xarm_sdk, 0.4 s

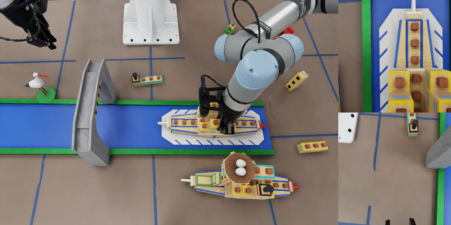R 283 -344 196, -2 26 -96, 100 8 0, 29. L 586 213 122, 1 1 -100, -100 8 -1, 32. Camera 845 -9 791, -42 7 -91, 8 100 5
right.set_servo_cartesian([283.0, -343.5, 196.4, 179.7, -15.3, 94.9])
right.set_gripper_position(285)
left.set_servo_cartesian([586.4, 213.3, 122.4, -179.4, 0.3, -94.7])
left.set_gripper_position(311)

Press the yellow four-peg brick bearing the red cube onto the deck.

right.set_servo_cartesian([282.9, -343.3, 196.7, 179.8, -15.2, 94.9])
right.set_gripper_position(290)
left.set_servo_cartesian([584.8, 215.4, 115.9, -179.6, 0.6, -94.6])
left.set_gripper_position(4)
